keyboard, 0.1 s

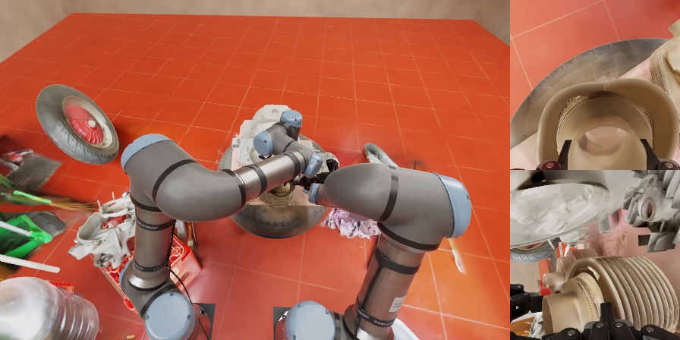R 177 856 644, -84 46 29, 44 89 -15, 0. L 102 835 640, -7 99 -10, -82 0 57, 62. Camera 1183, 0 77 64, 100 0 0

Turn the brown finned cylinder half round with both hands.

R> d1 r2 L> q2 x40
